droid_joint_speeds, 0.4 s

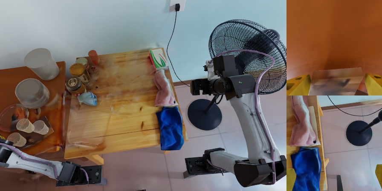R joints 5 70 81 -70 2 4, 281 -293 253, 51 1 -86, 0 -100 -1, 94. L joints 73 127 100 -72 12 -51, 150 673 28, 15 -19 -97, 82 57 2, 65. Camera -99 -6 903, 49 -2 -87, -7 -100 -2

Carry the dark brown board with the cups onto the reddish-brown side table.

[0.00, 0.00, 0.00, 0.00, 0.00, 0.00, 0.00, 0.00, 0.00, -0.01, 0.01, 0.00, 0.00, 0.53]
